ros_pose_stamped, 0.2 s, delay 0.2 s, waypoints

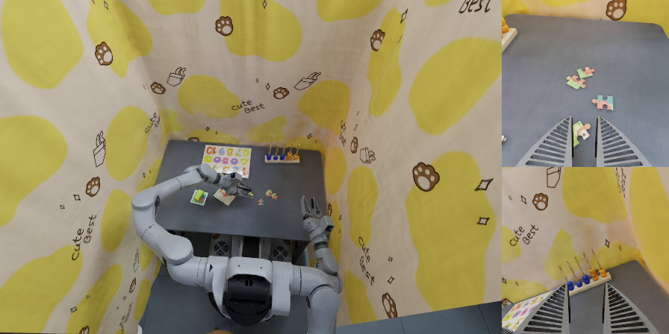R 426 -262 212, 97 16 -17, 7 -91 -41, 47. L 521 35 52, 9 -70 -71, -99 -13 1, 31. Camera -159 3 1384, 54 2 -84, 8 -100 2
right_pose: {position: {x: 0.4263, y: -0.2620, z: 0.2124}, orientation: {x: -0.759, y: 0.105, z: -0.615, w: 0.188}}
right_gripper: {position: 0.0472}
left_pose: {position: {x: 0.5206, y: 0.0351, z: 0.0521}, orientation: {x: 0.696, y: -0.609, z: 0.283, w: 0.253}}
left_gripper: {position: 0.0311}

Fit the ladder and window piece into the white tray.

right_pose: {position: {x: 0.4260, y: -0.2622, z: 0.2119}, orientation: {x: -0.759, y: 0.106, z: -0.613, w: 0.192}}
right_gripper: {position: 0.0466}
left_pose: {position: {x: 0.5324, y: 0.0288, z: 0.0624}, orientation: {x: 0.532, y: -0.830, z: 0.091, w: 0.141}}
left_gripper: {position: 0.0319}
